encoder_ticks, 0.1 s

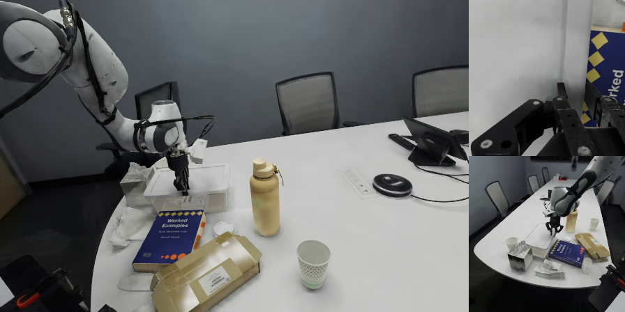R joints -4 47 11 -103 -15 150 -107, 647 86 129, 5 3 -100, -85 -52 -5, 26. Camera 132 -537 658, 71 52 -46, 54 -83 -11
1998,2580,2177,881,1882,3758,831,26

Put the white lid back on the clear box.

1992,2578,2182,883,1887,3749,826,43
